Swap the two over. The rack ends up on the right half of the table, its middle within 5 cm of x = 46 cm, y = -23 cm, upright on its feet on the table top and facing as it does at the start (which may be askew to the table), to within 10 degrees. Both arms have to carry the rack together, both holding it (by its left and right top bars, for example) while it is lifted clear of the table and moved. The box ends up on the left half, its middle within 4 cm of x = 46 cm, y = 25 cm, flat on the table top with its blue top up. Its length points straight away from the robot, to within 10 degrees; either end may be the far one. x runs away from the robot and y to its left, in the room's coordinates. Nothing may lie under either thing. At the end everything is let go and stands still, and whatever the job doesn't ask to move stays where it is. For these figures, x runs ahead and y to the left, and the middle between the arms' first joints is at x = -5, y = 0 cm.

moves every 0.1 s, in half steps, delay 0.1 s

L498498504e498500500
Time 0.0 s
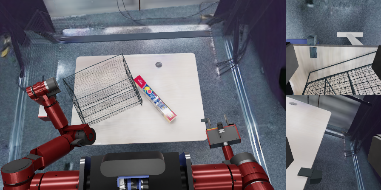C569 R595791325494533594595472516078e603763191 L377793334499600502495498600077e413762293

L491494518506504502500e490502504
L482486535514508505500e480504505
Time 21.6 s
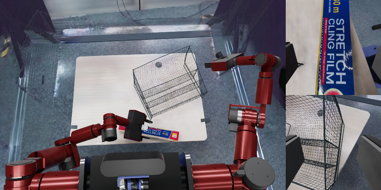C569 R586765394446576536579531553055e625744311 L505807311567574495482510402078e401776286

L504498496
hold
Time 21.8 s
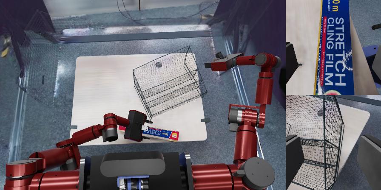C569 R586765394446576536579531553055e625744311 L506807311567574495482510402078e402777284

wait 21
R500500500500500500500 L502508500
L504514502
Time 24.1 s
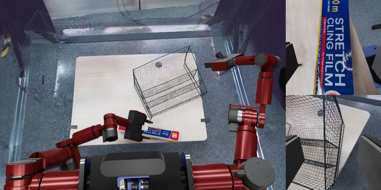C569 R586765394446576536579531553055e625744311 L506807311567574495482510402078e402777284

L506518502e524516467
L506518500e530520457
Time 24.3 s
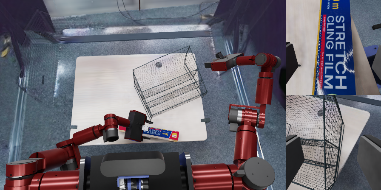C569 R586765394446576536579531553055e625744311 L506809312567574495482510402078e403778282

L508510494
L504512498
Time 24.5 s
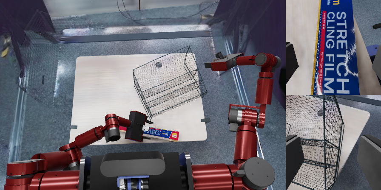C569 R586765394446576536579531553055e625744311 L507811311567574495482510402078e406779279

L502516502e522512469
L500518502e528514461
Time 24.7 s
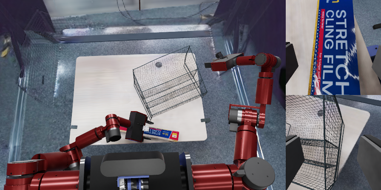C569 R586765394446576536579531553055e625744311 L507813312567574495482510402078e407780277

L504516498
L502518500
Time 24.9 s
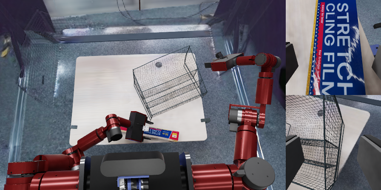C569 R586765394446576536579531553055e625744311 L507814312567574495482510402078e410781274

L500518502e517506475
L500514502e524506469
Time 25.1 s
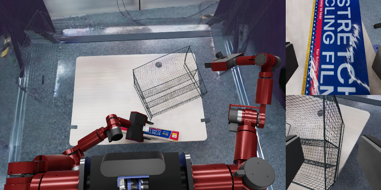C569 R586765394446576536579531553055e625744311 L507816312567574495482510402078e410782272

L504504498
hold
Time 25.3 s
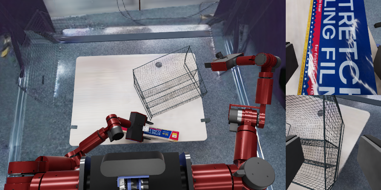C569 R586765394446576536579531553055e625744311 L507818312567574495482510402078e413782270

hold
hold
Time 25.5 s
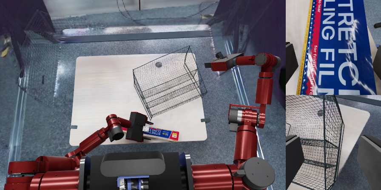C569 R586765394446576536579531553055e625744311 L507818312567574495482510402078e413782269

L500500500500498500465
L500500500500498500465
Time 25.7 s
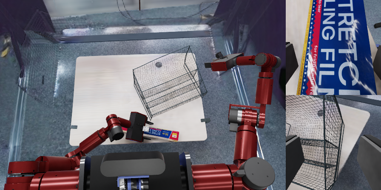C569 R586765394446576536579531553055e625744311 L507818312567574495482510402070e413782269

L500500498500500498481
L500500500500500500493
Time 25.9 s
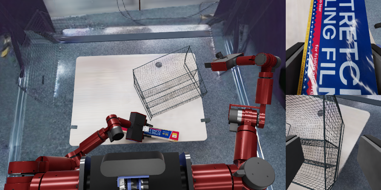C569 R586765394446576536579531553055e625744311 L507818312567574495482510402050e413782269

L500502500500500500493
L500500500500500500493
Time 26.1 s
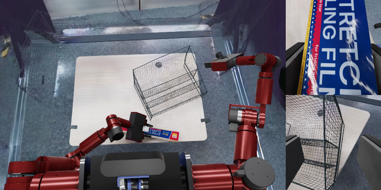C569 R586765394446576536579531553055e625744311 L507818312567574495482510402050e413782269

L496482500
L492466502
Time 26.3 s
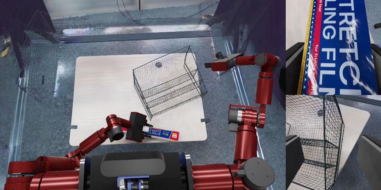C569 R586765394446576536579531553055e625744311 L507817312567574495482510402050e413782269

L450466504
L408472506e451520482
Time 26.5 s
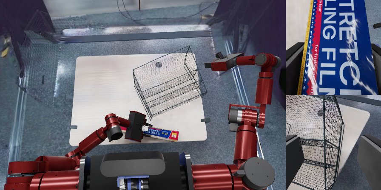C569 R586765394446576536579531553055e625744311 L504813312567574495482509402050e412782270

L381490510500498500490e431522479
L375498512
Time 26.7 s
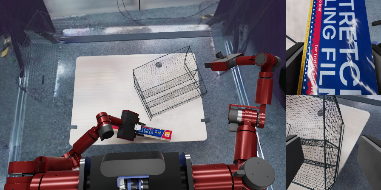C569 R586765394446576536579531553055e625744311 L496811312567574495482510402050e408784269

L371504524502490500504
L372504536502480500500
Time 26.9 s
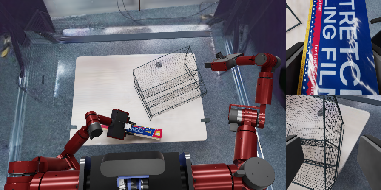C569 R586765394446576536579531553055e625744311 L480810314568574496484510402050e397786266

L380504546500476500490e412502488
L385504556500474500490e416494496
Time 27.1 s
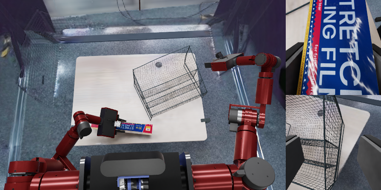C569 R586765394446576536579531553055e625744311 L466810319568573502492510401050e388787264

L405504555500458504504
L433504553498444502500
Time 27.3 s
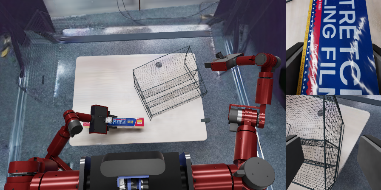C569 R586765394446576536579531553055e625744311 L457811323568573507499510400050e382787264

L473504523498468498490
L496502500
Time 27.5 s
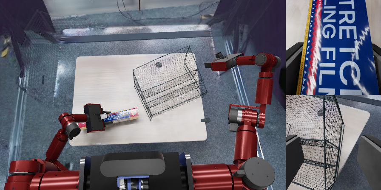C569 R586765394446576536579531553055e625744311 L449811330564574522522509403050e381788258

L500500498500500500504
hold
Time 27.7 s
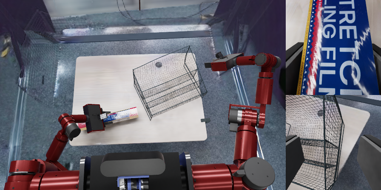C569 R586765394446576536579531553055e625744311 L449811330564574522524509403050e382789257

L500498500500500500490
L493498514500496500490
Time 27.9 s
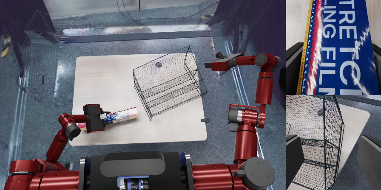C569 R586765394446576536579531553055e625744311 L449811330564574522524509403050e382789258

L485498529500490500504
L467496560500480500500
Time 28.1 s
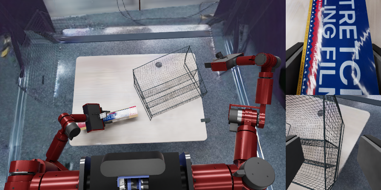C569 R586765394446576536579531553055e625744311 L448811332563574524526509404050e382788258

L454496586500472500490
L450496588502460500490
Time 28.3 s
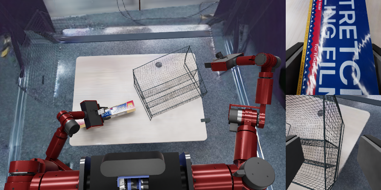C569 R586765394446576536579531553055e625744311 L444811339561574529534508407050e382788260

L452496580502450500504
L455498570500446500500e534502500
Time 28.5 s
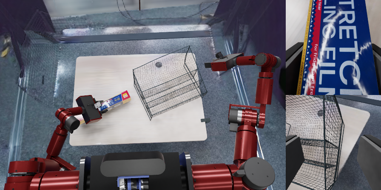C569 R586765394446576536579531553055e625744311 L438811349554574540550509414050e385787262

L455500566500444500490e540502500
L459500556500442502490
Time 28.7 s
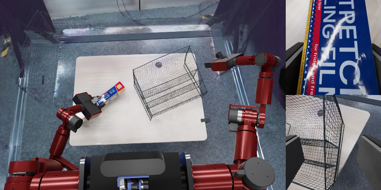C569 R586765394446576536579531553055e625744311 L432810357545574551567510427050e389788261

L466498546500442500504
L480498531500444498500
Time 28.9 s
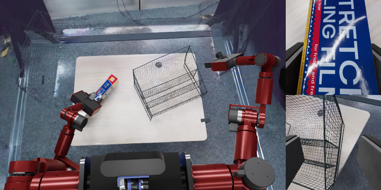C569 R586765394446576536579531553055e625744311 L427810363531574560582510444050e396788261

L489500517500444498490
L491502514500442498490
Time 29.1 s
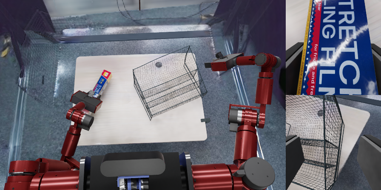C569 R586765394446576536579531553055e625744311 L424810366517574565593511464050e405787259

L491504514498442500490e560482503
L493516514498456500504e525490511
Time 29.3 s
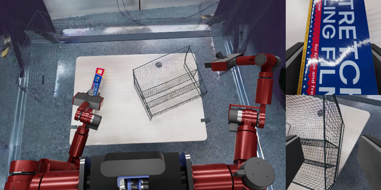C569 R586765394446576536579531553055e625744311 L423811368501574567599510487050e413785259

L489526515502472500500
L494528508500486500490
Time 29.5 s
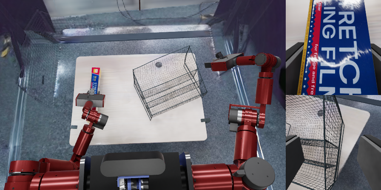C569 R586765394446576536579531553055e625744311 L422813369492574567599510501050e415784260

L498526500
L498514500e480506501
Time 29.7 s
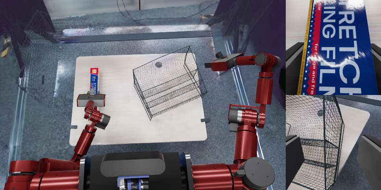C569 R586765394446576536579531553055e625744311 L422816370489574566599510505050e415784260

L498504498e482506503
hold
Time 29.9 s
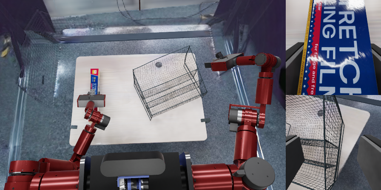C569 R586765394446576536579531553055e625744311 L422817370490574566599510505050e414784260

hold
hold
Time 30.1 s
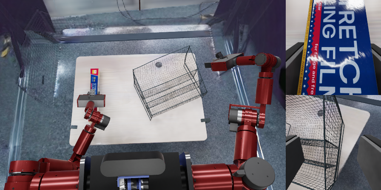C569 R586765394446576536579531553055e625744311 L421817370489574566599510505050e413785260

hold
L500500500500500500529
L500500500500500500529
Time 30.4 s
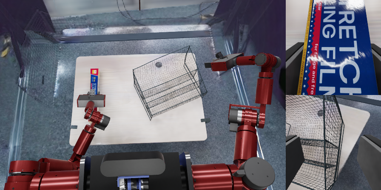C569 R586765394446576536579531553055e625744311 L421817370489574566599510505056e413785260

L500488500500500500516
L498476500
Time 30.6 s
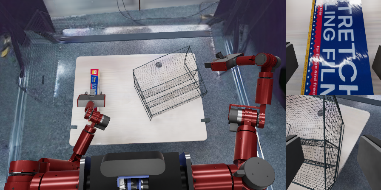C569 R586765394446576536579531553055e625744311 L421816370489574566599510505078e414785260

L498448500e489498519
L496424496e489494527
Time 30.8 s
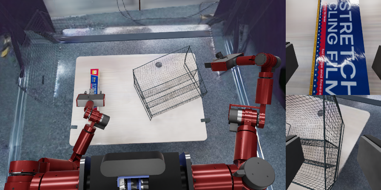C569 R586765394446576536579531553055e625744311 L421813369489574566599510505078e413784262

L496414494
L499416488
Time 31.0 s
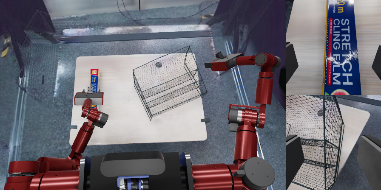C569 R586765394446576536579531553055e625744311 L420804368489574566599511505078e413783265

L500440492
L500464496e487498517
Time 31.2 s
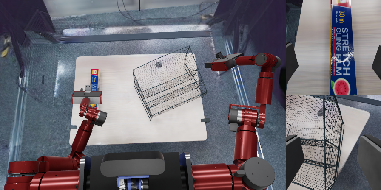C569 R586765394446576536579531553055e625744311 L420796367489574566599510505078e414782267

L500484498e483502511
L498496502
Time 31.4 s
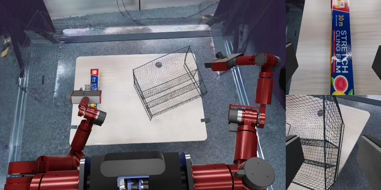C569 R586765394446576536579531553055e625744311 L420794366489574566599510505078e414782268

hold
hold
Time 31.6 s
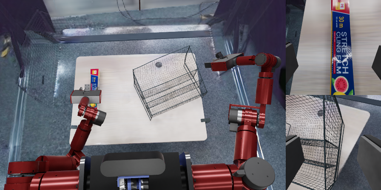C569 R586765394446576536579531553055e625744311 L420793367489574566599510505078e413782269

hold
hold
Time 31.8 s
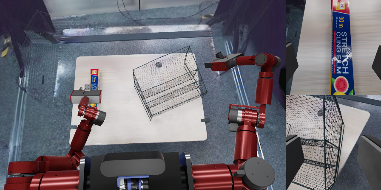C569 R586765394446576536579531553055e625744311 L420793367489574566599510505078e413782269

hold
hold
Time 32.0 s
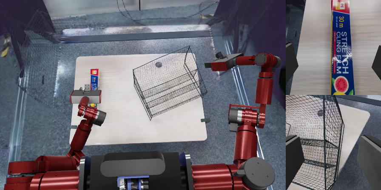C569 R586765394446576536579531553055e625744311 L420793367489574566599510505078e413782269

hold
hold
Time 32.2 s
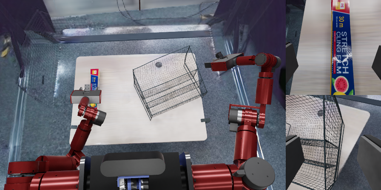C569 R586765394446576536579531553055e625744311 L420793367489574566599510505078e413782269

hold
hold
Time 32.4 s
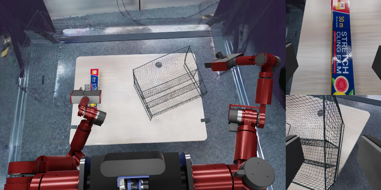C569 R586765394446576536579531553055e625744311 L420793367489574566599510505078e413782269

hold
hold
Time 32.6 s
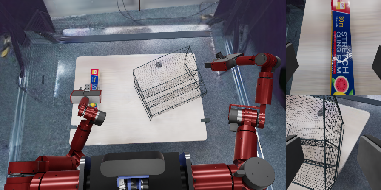C569 R586765394446576536579531553055e625744311 L420793367489574566599510505078e413782269

done
